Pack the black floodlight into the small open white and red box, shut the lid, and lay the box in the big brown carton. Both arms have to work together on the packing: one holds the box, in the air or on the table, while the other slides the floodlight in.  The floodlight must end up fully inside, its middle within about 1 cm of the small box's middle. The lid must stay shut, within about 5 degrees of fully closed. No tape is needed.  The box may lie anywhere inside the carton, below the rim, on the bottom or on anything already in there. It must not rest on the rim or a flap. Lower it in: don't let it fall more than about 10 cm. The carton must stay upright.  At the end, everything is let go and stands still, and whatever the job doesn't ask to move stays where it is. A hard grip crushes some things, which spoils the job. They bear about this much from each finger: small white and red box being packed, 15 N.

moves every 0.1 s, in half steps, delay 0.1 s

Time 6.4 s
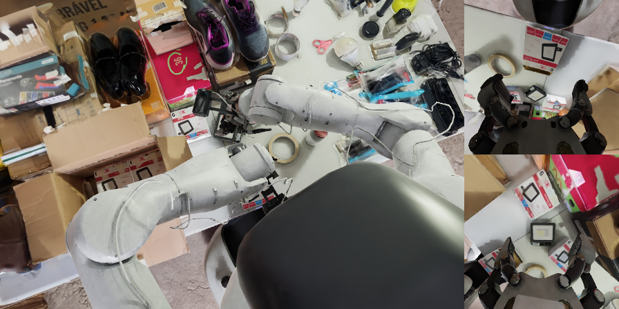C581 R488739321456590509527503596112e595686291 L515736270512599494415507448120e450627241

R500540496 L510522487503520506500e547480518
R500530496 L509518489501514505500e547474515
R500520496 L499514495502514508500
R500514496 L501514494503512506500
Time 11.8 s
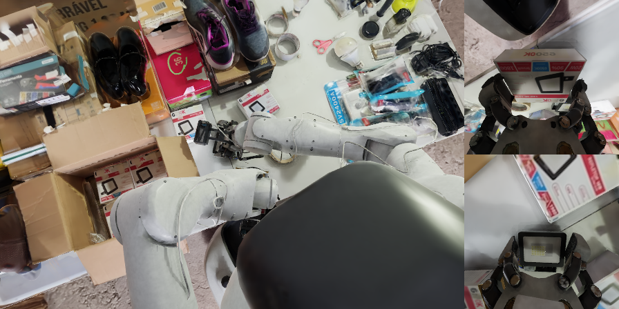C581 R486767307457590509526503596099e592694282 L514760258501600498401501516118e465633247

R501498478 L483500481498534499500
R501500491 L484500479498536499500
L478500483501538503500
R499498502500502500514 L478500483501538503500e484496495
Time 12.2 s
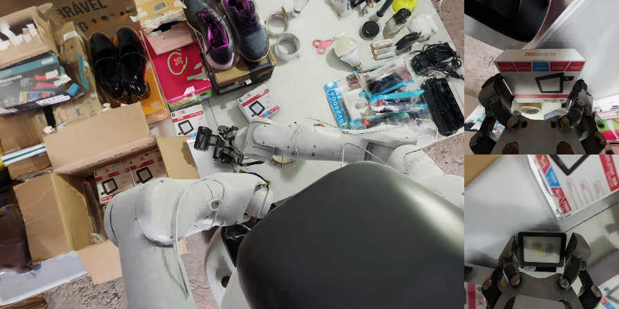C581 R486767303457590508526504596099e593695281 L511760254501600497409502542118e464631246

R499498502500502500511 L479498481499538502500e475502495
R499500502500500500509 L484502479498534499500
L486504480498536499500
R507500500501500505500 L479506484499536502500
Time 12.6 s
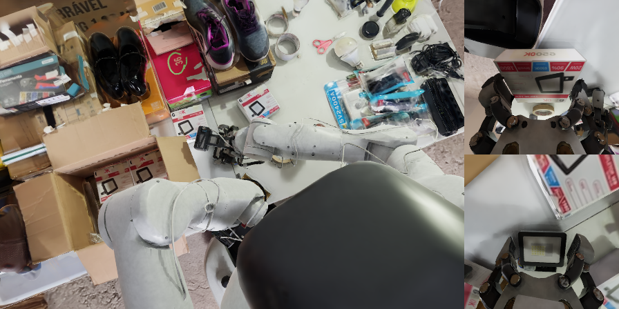C581 R486767304457590508526504596109e593695281 L507760249500600497424502565118e462630246

R514498496502500508500 L479508484502536501500e494500499
R530504492502500508500 L482512487502530501500e490508497
R532504493503500511500 L487514486497520501500
R525506496502502508500 L493508492497512501500
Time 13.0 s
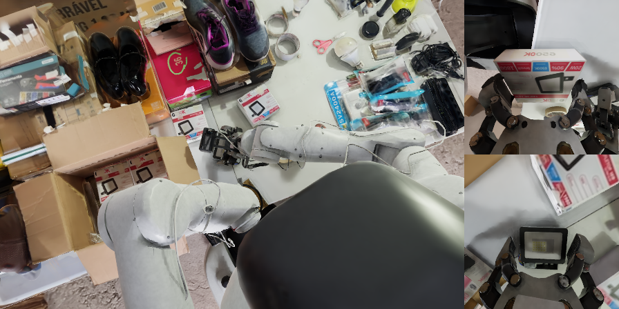C581 R488767303452587509526504597109e597695280 L504762247499600499440500580118e463630246

R521504496501502505500 L496506495
R518500497500500507500 L497504498
R520502498500500507500 L498504499
R518504497501500505500 L500504500
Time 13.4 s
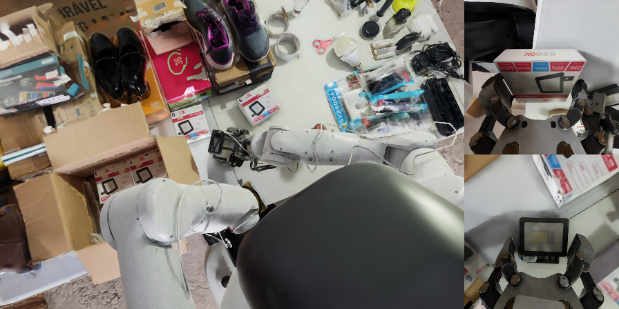C581 R492767302446584511526504597109e604694278 L503763245498600498445501583118e464630246

R516502496501500505500
R516502496501500505500
R517502498501500505500
R512502500
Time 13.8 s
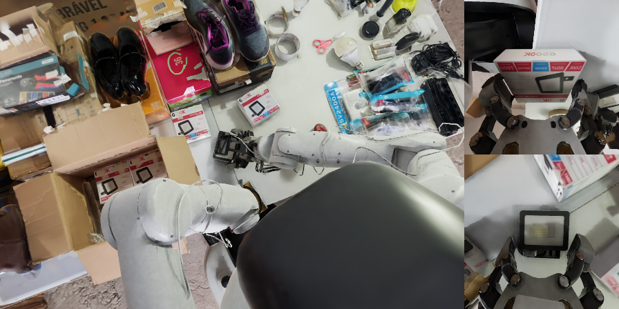C581 R495767301442581512526504597109e608693277 L503763245499600498445501583118e464631246

R506502501
hold
hold
hold
R502500501500500500460
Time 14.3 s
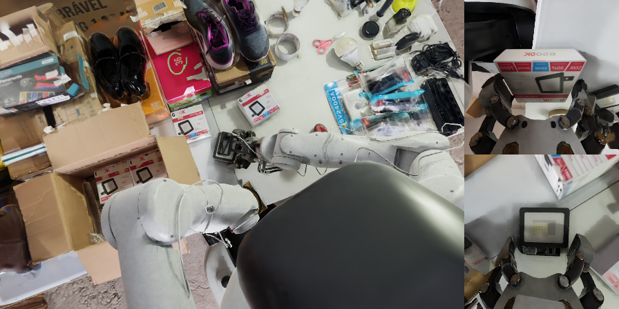C581 R496768301442580512526504597109e610692277 L503763245498600498445501583118e464631246

R502500501500500500460
R500500500500500500460
R500500500500500500460
R500500500500500500460
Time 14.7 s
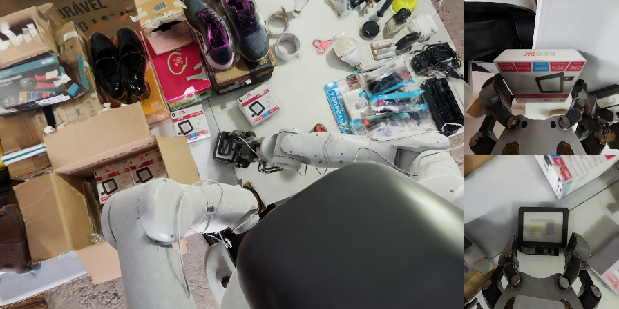C581 R496768301442580512526504597098e610692277 L503763245498600498445501583118e464631246

R500490500
R500480500
R506462497500496500490
R513450494500492500490
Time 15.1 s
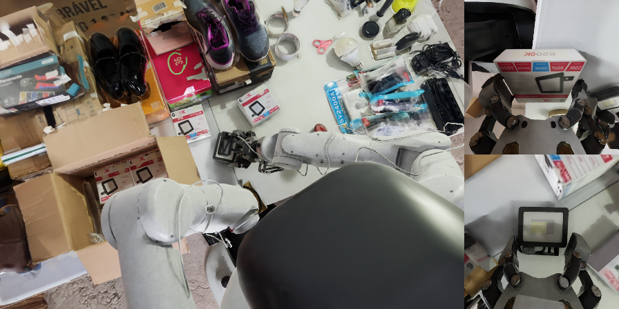C581 R496766300442581512525504597098e611692277 L503763245498600498445501583118e464631246

R529446489502480501490
R541448485502470501490
R552456482500466500490
R551460479502466501490
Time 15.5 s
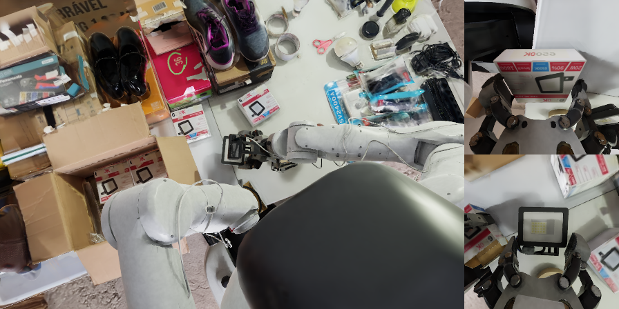C581 R503756296441581501508505600098e619684281 L503763245498600498445501583118e464631246

R552474474502466501490
R550484469500464500490
R551494467500464500490
R550498466500464500490
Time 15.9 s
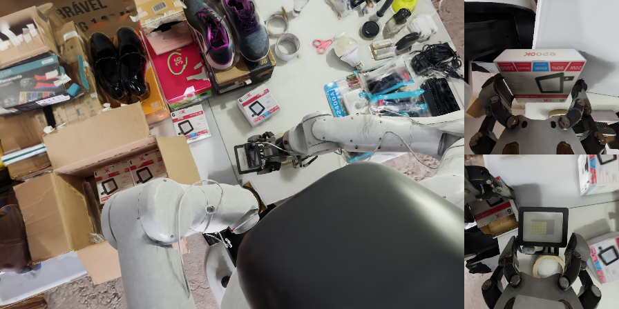C581 R512751289442580486482505598098e627674284 L503763245498600498445501583118e464631246

R547508458500466500490
R540514454500468500490
R527512465500480500490
R517514471500488500490
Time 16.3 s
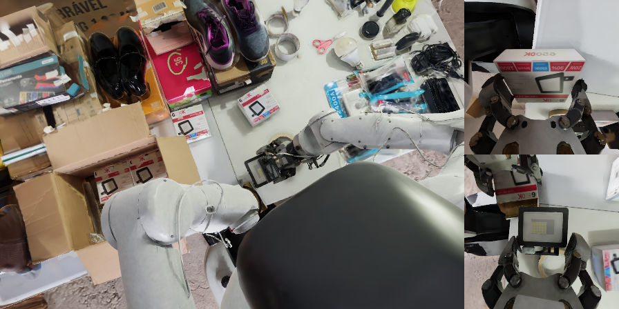C581 R520752281447580473459504591098e630669284 L503763245498600498445501583118e464631246

R514516469500490500490
R512516463498490499490
R509512468498490499490e502512489
R506508473497492501490e502512489
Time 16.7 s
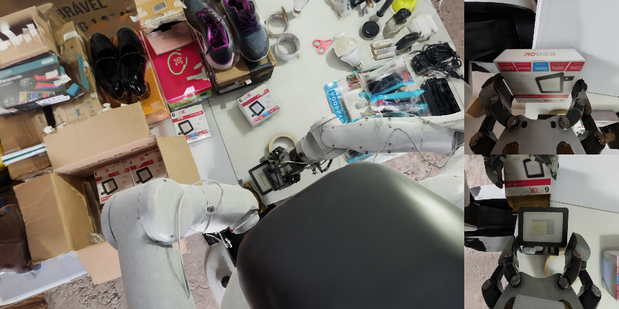C581 R523755275450581469453504588098e631669283 L503764245498600498445501583118e464631246

R503506483499496502490
R503506488500496500490
R501504487
R502506485500496500490
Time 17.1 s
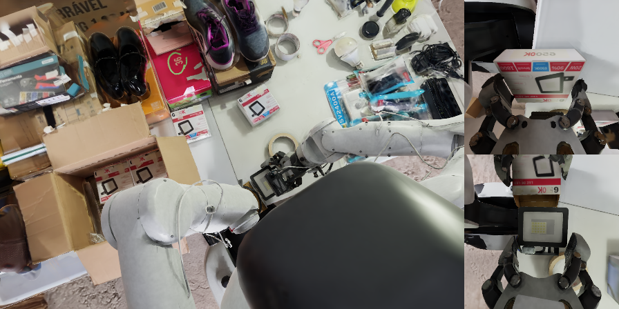C581 R524757272451581467449504586098e631670282 L503764245498600498445501583118e464631246

R503506483499494502490
R502504485
R501504491
R499502495
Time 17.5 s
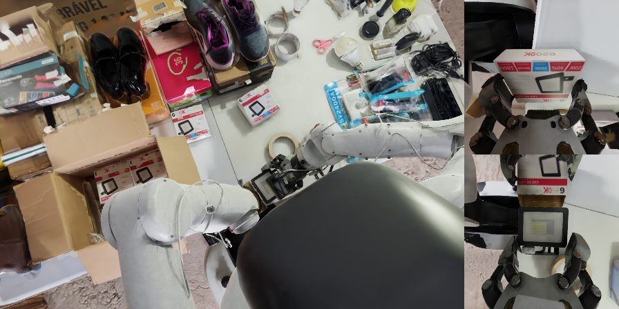C581 R525758270451581466447504585098e631671282 L503764245498600498445501583118e464631246

R498502496
R499502497
R499500497
hold
hold
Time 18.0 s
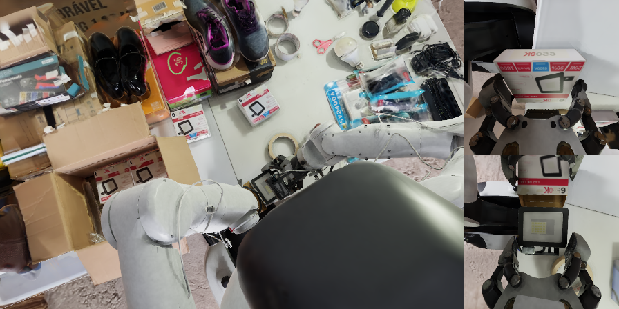C581 R525758269451580466447504585098e631671282 L503764245498600498445501583118e464631246

R496508495
R492514493
R489524491
R486532492
R482528487
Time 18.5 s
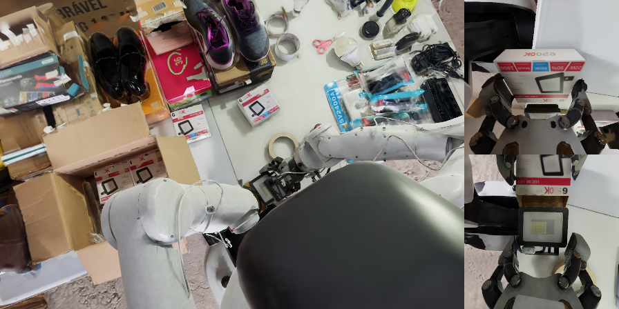C581 R523761268451580466447504585098e629674281 L503764245498600498445501583118e464631246

R478520485
R473512482
R471506483
R467500481
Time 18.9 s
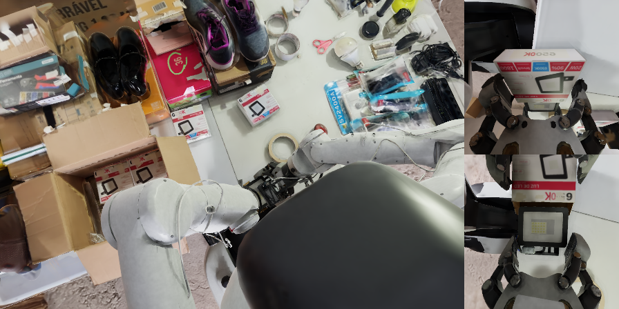C581 R519765265452580465447504585098e626679280 L503764245498600498445501583118e464631246

R467498481
R474498485
R478498490
R490500497
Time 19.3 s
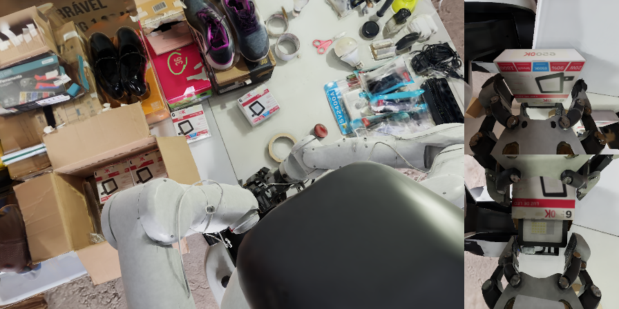C581 R513765261451580466447504585098e622683279 L503764245498600498445501583118e464631246

R496498500
R499500502500500500514
R499500502500500500514
R499500502500500500512
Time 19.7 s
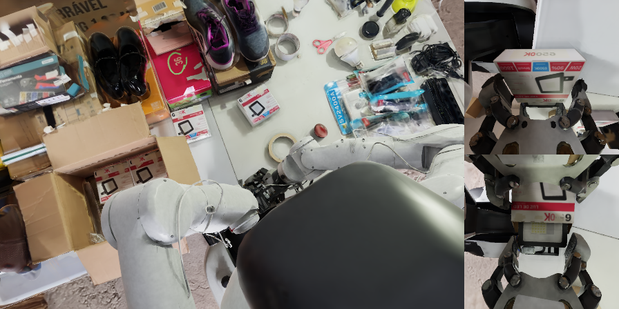C581 R512765261451580466447504585104e622684278 L503764245498600498445501583118e464631246

hold
hold
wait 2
R523490516
R547480530499502502500
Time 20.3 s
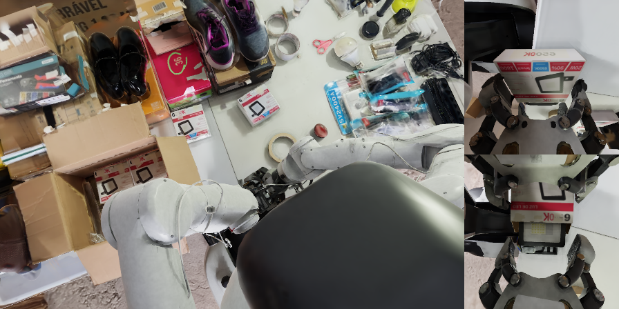C581 R512765261451580466447504585111e622684278 L503764245498600498445501583118e464631246

R560480540500504500500
R560484532500504500500
R541490521500502500475
R526498515501502498475
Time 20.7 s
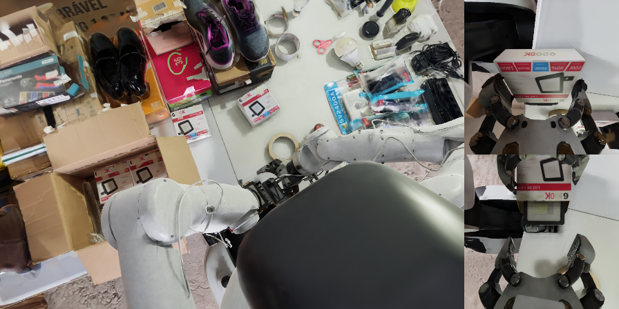C581 R523761267450579465448505585107e629674280 L503764245498600498445501583118e464631246

R509500508498500503460
R503502502496500507471
R496512500495500509460
R488520493492500514469
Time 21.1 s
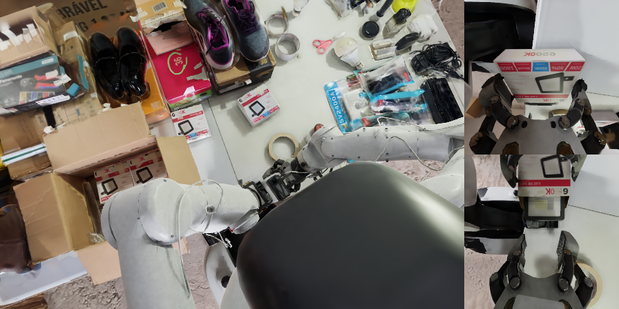C581 R524761268447576464448505585059e631673280 L503764245498600498445501583118e464631246

R479520484492500514460
R476518477492500509473
R466508476494500506483e483534481
R465504477499500502495e483532481
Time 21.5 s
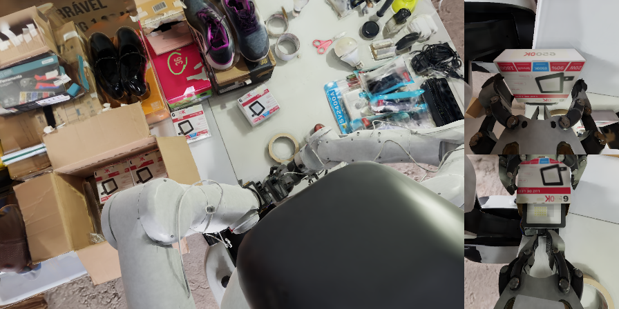C581 R519763265440569460448505585013e628677279 L503764245498600498445501583118e464631246

R475502483
R481504485
R483504486
R485504487
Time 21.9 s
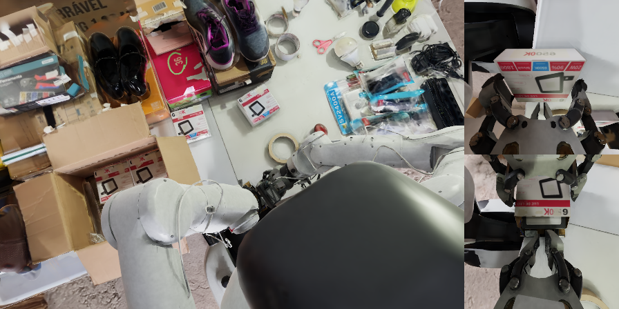C581 R513763261440569460448505585010e626682277 L503764245498600498445501583117e464631246

R488504489
R490504490
R490504490
R490504490
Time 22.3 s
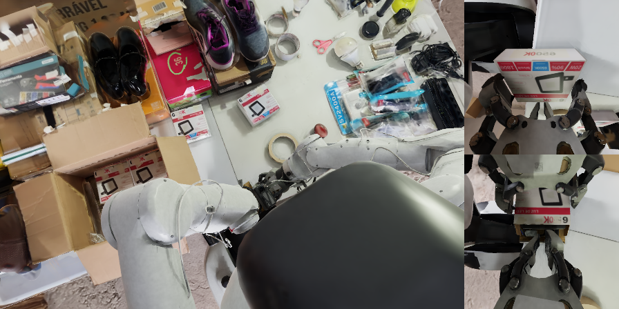C581 R510763259440569460448504585010e624684276 L503764245498600498445501583117e464631246

R492504491
R494504494
R496504495
R499504497
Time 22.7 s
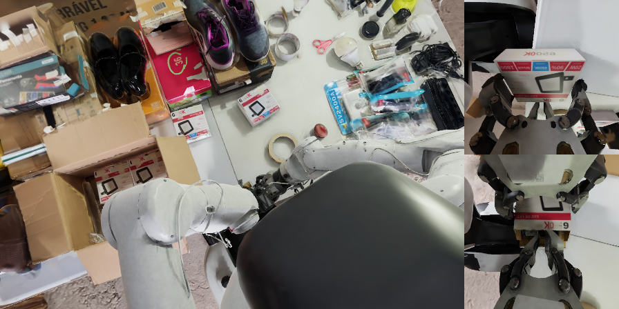C581 R509763258440569459448504585010e623685275 L503764245498600498445501583117e464631246

R501504498
R501504498
R501504498
R501504498
R501504498
R501504498
R501504498
R510502503500502500509
R518502508500502500509
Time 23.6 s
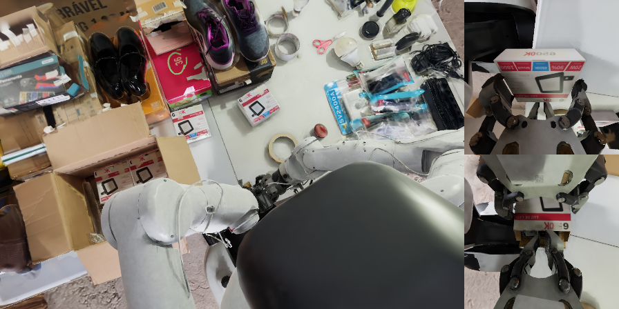C581 R508763258440569460448504585011e623685276 L503764245498600498445501583117e464630246

R529496514500500500528 L500494500
R532488521500500500523 L500488500
R525474524500498500537 L503476506503498499500
R517464522500496500526 L505466512504496498500
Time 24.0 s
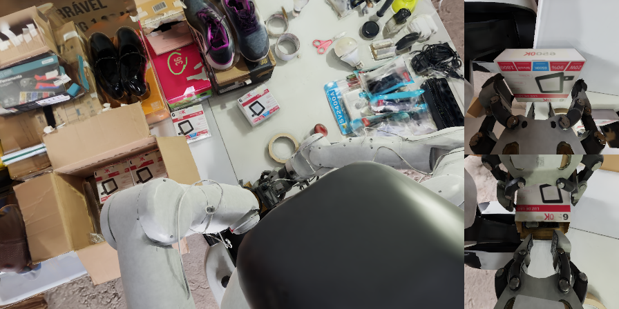C581 R513762260439568459448505585043e626681277 L503762245499600498445501583117e463629246

R515450534505494499538 L512458523507492492500
R520446546507492495525 L518454533509490489500
R521440556511488493537 L523452544511488488500
R522440561512486491526 L528452548514486487500
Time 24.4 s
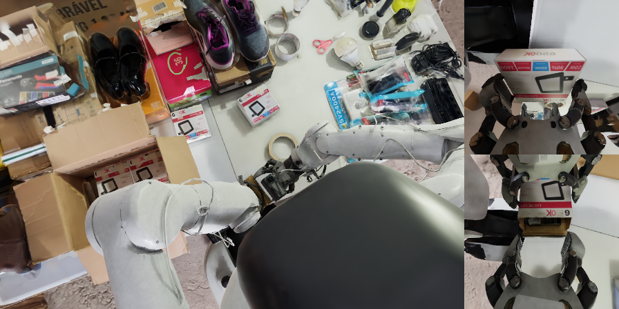C581 R517752266444570457443505582088e629674281 L506754250505600503440501580117e460624245

R520438562514486492526 L530452548513486485500
R520438562515488490514 L530452545513486485500
R519438559516488488508 L529452547513486485500
R516438560517486487500 L529452547513486485500e489478491
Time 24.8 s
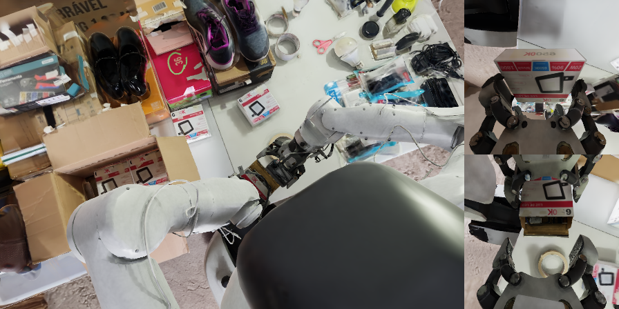C581 R522741276454578457436504576118e630667286 L513745260514598513432500574117e455620243

R514436559517486487500e490460533 L528452548515486486500e491480492
R514436559516488488500e489456535 L528452548514488487500
R516444553516488488500 L527456541511488488500
R512450546515488490500 L525460540511488488500
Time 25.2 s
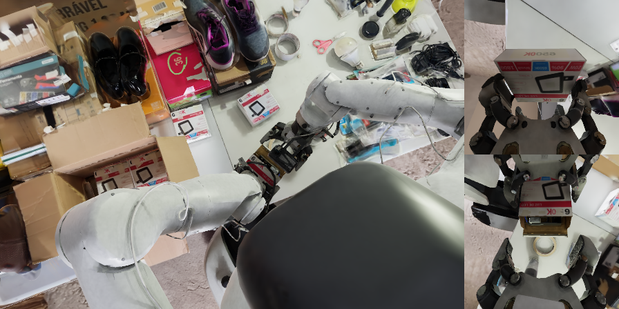C581 R526729286466585461429504570119e628659292 L519736269522595524425500567117e453617241

R511464537511492493500 L517472526508492491500
R508474530508496493500 L511482518504496493500
R503486518505498496500 L505492507
R501494510 L502496504
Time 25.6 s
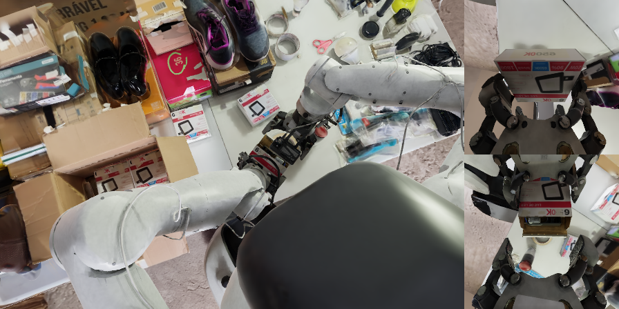C581 R528723292473589464426504567119e626649298 L522731274526592530422501563117e451616240

hold
hold
hold
hold
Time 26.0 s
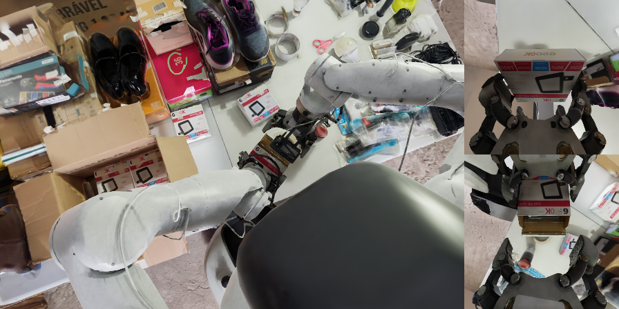C581 R528722292473590465426504567119e626647299 L522731275526592530422502563117e451616240

hold
hold
R492508491
R480516482
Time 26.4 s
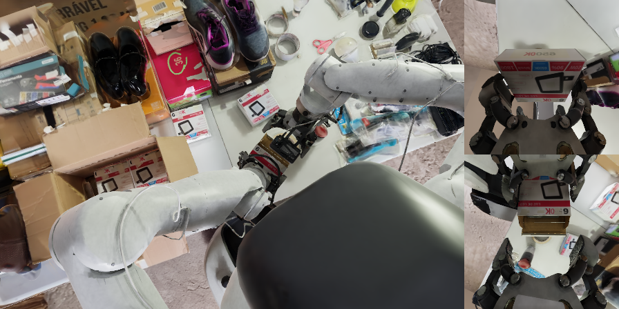C581 R527722292473590465426504567119e625648299 L522731275526592530422502563117e451616240

R480518475
R482516476
R490510485
R496506491
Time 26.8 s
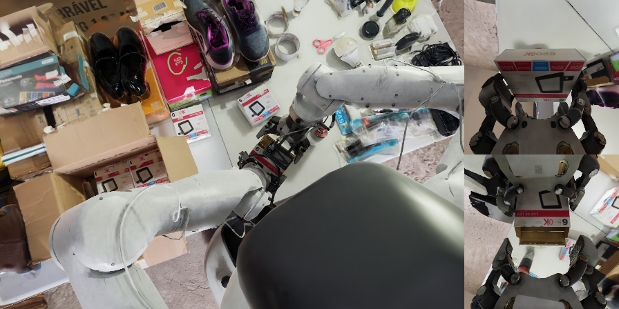C581 R524725289473590465426504567119e623649300 L522731275526592530422502563117e451616240

R499504497501500498460
R499502497501498498460e497492505
R499500497500500500460e498490503
R500500500502500501479
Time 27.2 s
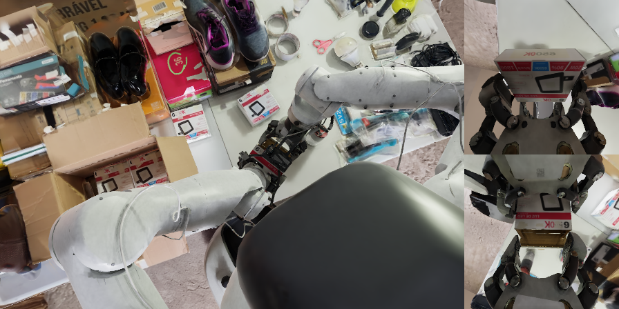C581 R523726288474590464425504566088e622649301 L522731275526592530422502563117e451616240

R500500500500500500491
hold
hold
hold
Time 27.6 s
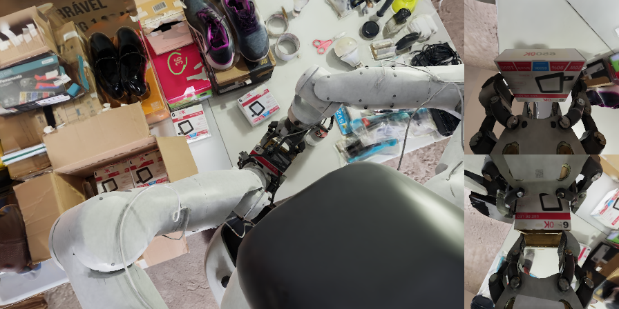C581 R523726288473590465426504567068e622649301 L522731275526592530422502563117e451616240

hold
R507490508487500511500
R513478517476500521500
R527480537474504522500
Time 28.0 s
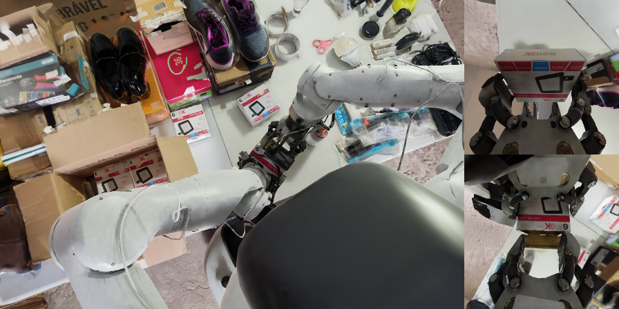C581 R523724287469585458424504565068e623647301 L522731275526592530422502563117e451616240

R533480540472502521500
R534490545472502521500
R531502546471502522500e491486508
R528526535470502524500
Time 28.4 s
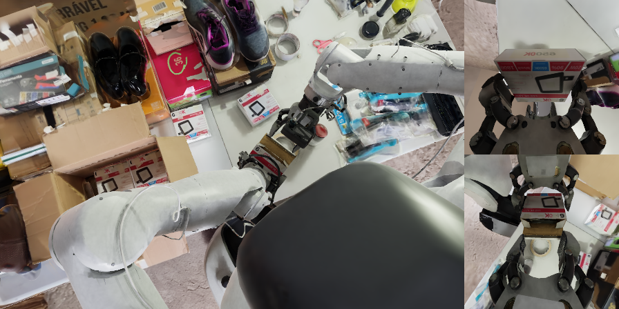C581 R527720293455569443424504564068e624639301 L522731275526592530422502563117e451616240

R523546525469502521500
R520562514477502512500
R514566508486500508500
R501556494494500503500e457518519
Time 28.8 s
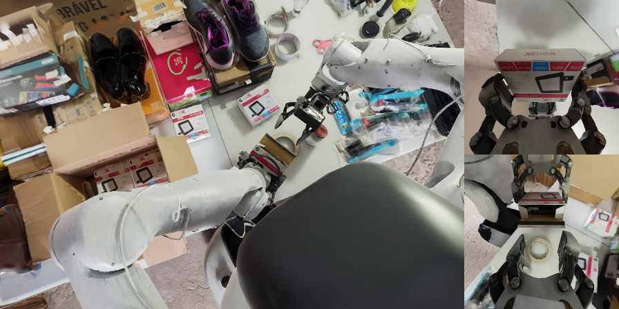C581 R530727297446550432424504564068e617643305 L522731275526592530422502563117e451616240

R492546482e466510515
R483522474
R479506472
R479484469
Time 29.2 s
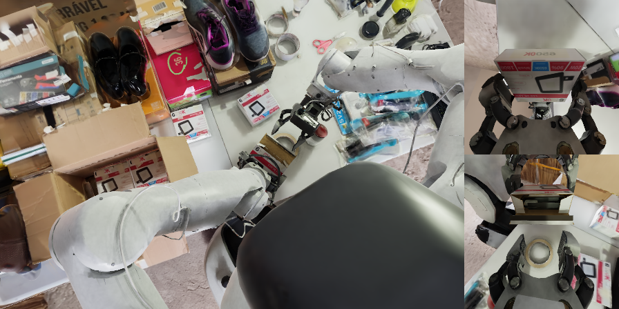C581 R528734294446549432424505564068e612646307 L522731275526592530422502563117e451616240

R477470473
R480462479
R482460480
R484464484e504476500
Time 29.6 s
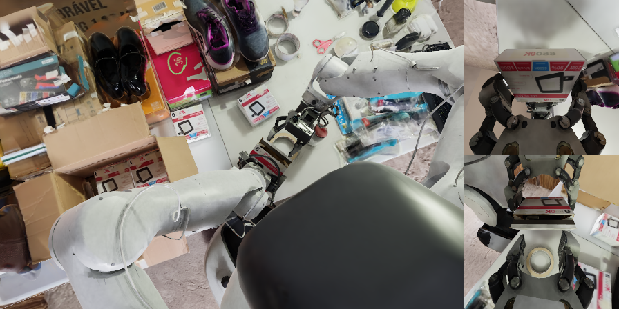C581 R524729288446549431423506564068e613644307 L522731275526592530422502563117e451616240

R485468487e501476503
R490484490
R491492488
R495498493
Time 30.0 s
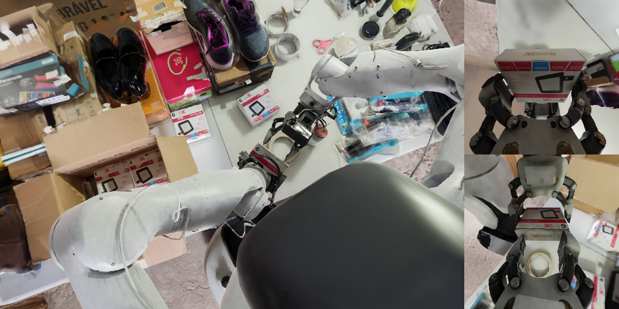C581 R521724286446548431424505564068e614641307 L522731275526592530422502563117e451616240

R498498496
Re494492503
Re494492503
hold
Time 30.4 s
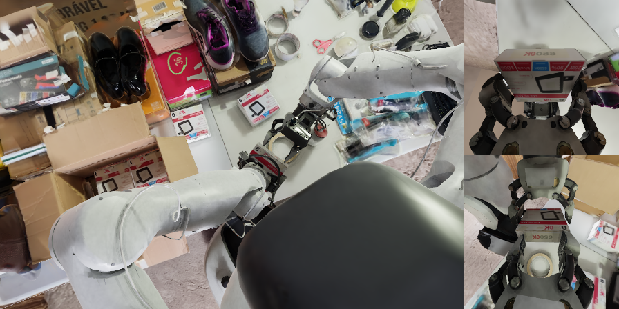C581 R521724285446549432424505564068e614640307 L522731275526592530422502563117e451616240

hold
hold
R507494508
R513488517
R529484538 L497492498499496502500
